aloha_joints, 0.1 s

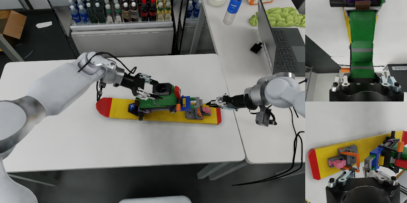R joints 60 39 -121 89 -23 32 0, 548 -212 133, 31 56 -77, 8 79 61, 19. L joints -37 -64 101 -59 89 14 -63, 584 -8 188, -9 -88 -46, 99 -10 1, 54. Camera 168 37 896, 47 -1 -88, -3 -100 0
[-0.641, -1.124, 1.763, -1.029, 1.553, 0.250, -1.098, 0.60, 1.042, 0.678, -2.117, 1.560, -0.403, 0.567, -0.004, 0.21]

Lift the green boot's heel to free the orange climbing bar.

[-0.586, -1.079, 1.725, -0.989, 1.502, 0.316, -1.164, 0.46, 1.042, 0.678, -2.117, 1.560, -0.403, 0.567, -0.004, 0.20]
